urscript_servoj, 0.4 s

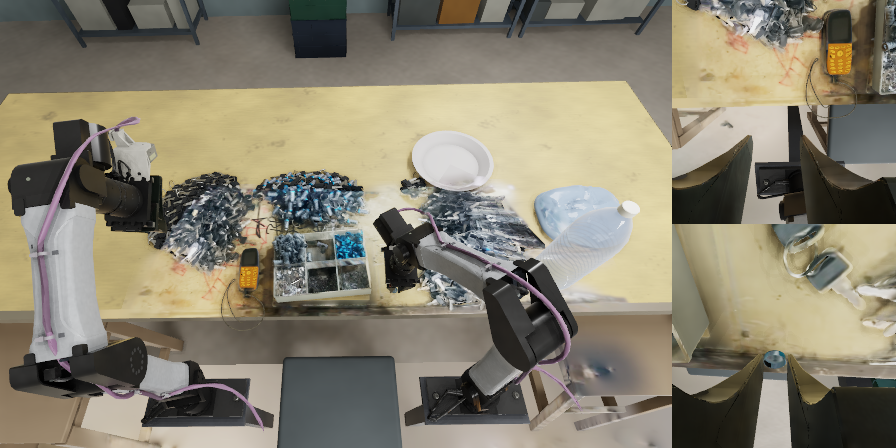R joints 30 96 60 -43 3 30, 250 -152 46, 18 5 -98, 1 -100 -5, 17. L joints 10 86 111 -88 5 11, 277 350 316, 46 -1 -89, -3 -100 0, 35. Camera -86 -16 895, 53 1 -85, -1 -100 -2
servoj([0.5259, 1.6833, 1.0390, -0.7459, 0.0444, 0.5214]) # right
rq_move(205) # right
servoj([0.1794, 1.5039, 1.9347, -1.5316, 0.0932, 0.1835]) # left
rq_move(153) # left

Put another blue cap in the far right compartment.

servoj([0.5247, 1.6219, 1.0107, -0.7443, 0.0372, 0.5216]) # right
rq_move(223) # right
rq_move(151) # left
